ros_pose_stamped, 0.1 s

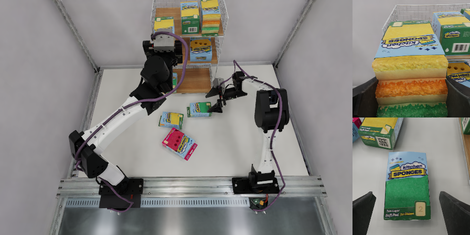R 403 -120 91, -4 95 -31, 100 4 -1, 86. L 406 73 470, 98 1 19, 1 -100 -2, 70. Camera -158 15 939, 49 3 -87, 0 -100 -4
right_pose: {position: {x: 0.4031, y: -0.1201, z: 0.0905}, orientation: {x: -0.564, y: -0.581, z: -0.405, w: 0.425}}
right_gripper: {position: 0.0858}
left_pose: {position: {x: 0.4057, y: 0.0731, z: 0.4698}, orientation: {x: -0.635, y: 0.004, z: -0.773, w: 0.008}}
left_gripper: {position: 0.0695}

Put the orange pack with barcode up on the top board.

right_pose: {position: {x: 0.4035, y: -0.1220, z: 0.0852}, orientation: {x: -0.565, y: -0.582, z: -0.404, w: 0.422}}
right_gripper: {position: 0.0862}
left_pose: {position: {x: 0.4194, y: 0.0729, z: 0.4684}, orientation: {x: -0.625, y: 0.003, z: -0.780, w: 0.008}}
left_gripper: {position: 0.0300}
